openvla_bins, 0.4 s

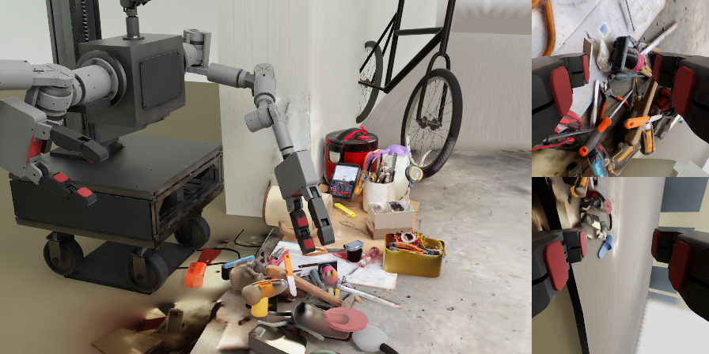R -423 2 1433, 88 44 -15, 35 -84 -42, 106. L 160 209 1810, 29 93 -21, 34 -30 -89, 106. Camera 904, 0 -94 -34

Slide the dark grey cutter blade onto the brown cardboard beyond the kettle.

128 128 128 128 128 128 255 123 153 114 121 129 128 255
